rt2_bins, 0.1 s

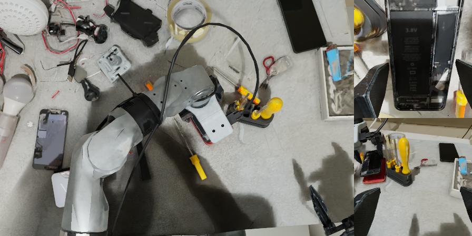R 163 -279 156, 89 37 -27, 38 -92 -2, 82. L 317 -47 51, -2 -15 -99, -52 85 -11, 67. Camera 153 5 832, 18 0 -98, 1 -100 0

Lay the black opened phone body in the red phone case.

0 128 128 128 128 128 128 0 128 127 126 128 128 128 81
